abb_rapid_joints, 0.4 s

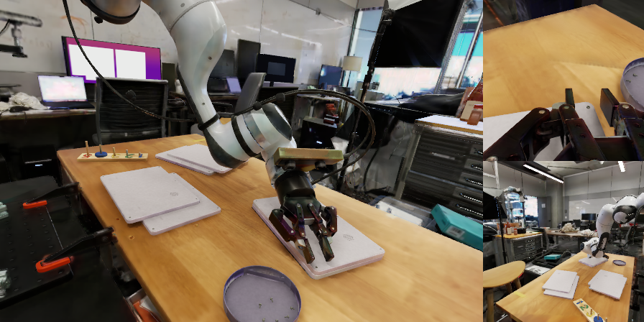R joints 10 59 -34 -98 -39 123 -43, 469 -394 42, -47 -77 -43, -85 52 -1, 29. Camera 107 -541 333, 67 66 -34, 72 -69 8
MoveAbsJ [9.8,59.2,-34.3,-98.4,-38.6,123.2,-43.0], vmax, fine, tool0;
g_MoveTo 29.1;

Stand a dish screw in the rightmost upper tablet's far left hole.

MoveAbsJ [-0.1,50.5,-30.5,-95.4,-22.5,116.9,-50.7], vmax, fine, tool0;
g_MoveTo 7.5;
